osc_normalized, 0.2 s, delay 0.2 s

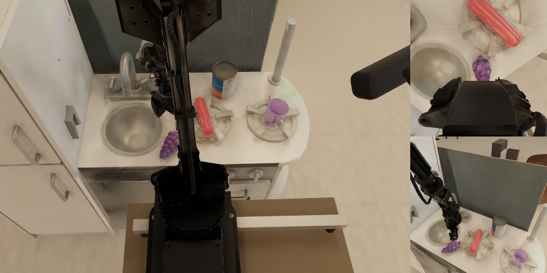R 242 47 100, 1 1 -100, -62 -79 -1, 50. Camera -200 1 718, 54 -4 -84, -3 -100 3

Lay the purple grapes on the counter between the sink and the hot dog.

[0.004, 0.003, -0.001, 0.009, -0.021, -0.008, -1.00]
